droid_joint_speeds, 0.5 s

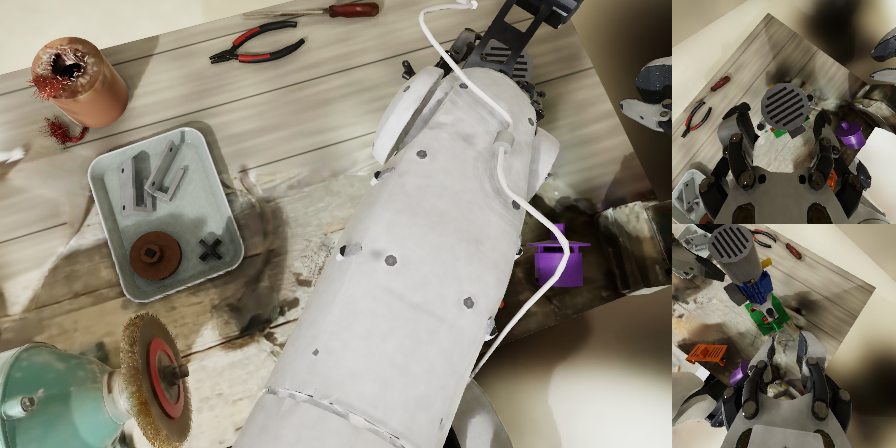R joints 79 -8 -57 -109 13 -12 51, 475 -315 231, 63 45 -63, 58 -81 0, 31. L joints -55 -97 48 -72 -63 -7 -22, 536 -161 246, 46 -58 -67, -78 -62 0, 81. Camera 344 107 703, 19 -11 -98, -31 -95 4

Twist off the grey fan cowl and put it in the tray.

[0.00, 0.00, 0.00, 0.00, 0.00, 0.00, 0.00, 0.75, 0.07, -0.06, 0.00, 0.10, -0.01, 0.03, 0.00, 0.32]
